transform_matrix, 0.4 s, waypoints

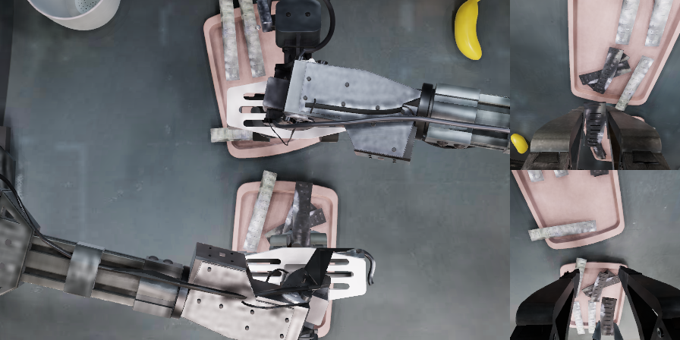R 80 -34 138, 0 0 -100, -1 -100 0, 39. L -59 -47 107, 27 -10 -96, -4 99 -11, 19. Camera -8 -11 854, 5 3 -100, 2 -100 -3
right matrix: 1.000 -0.005 0.002 0.080 -0.005 -1.000 0.000 -0.034 0.002 0.000 -1.000 0.138; gripper: 0.039
left matrix: -0.963 -0.040 0.268 -0.059 -0.068 0.993 -0.097 -0.047 -0.262 -0.111 -0.959 0.107; gripper: 0.019

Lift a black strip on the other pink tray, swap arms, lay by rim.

right matrix: 1.000 -0.012 0.002 0.083 -0.012 -1.000 -0.007 -0.043 0.002 0.007 -1.000 0.072; gripper: 0.034
left matrix: -0.966 0.046 0.253 -0.140 -0.019 0.969 -0.248 -0.065 -0.257 -0.244 -0.935 0.043; gripper: 0.014
